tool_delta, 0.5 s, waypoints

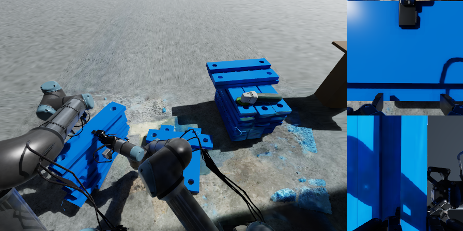R -477 765 577, -89 0 45, 0 -100 0, 35. L -586 763 623, 0 100 0, -45 0 -89, 87. Camera 1117, -2 73 68, 100 2 0

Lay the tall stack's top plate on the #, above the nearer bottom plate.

R499507500500500500465 L457501533500500500501
